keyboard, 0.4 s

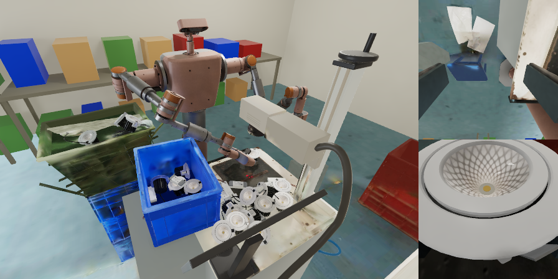R 241 770 919, 61 61 52, 65 0 -76, 78. L 476 670 991, 0 100 2, -87 1 -50, 78. Camera 797, 0 56 83, 100 0 0

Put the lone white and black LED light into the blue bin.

R> d3 f3 w3 x42
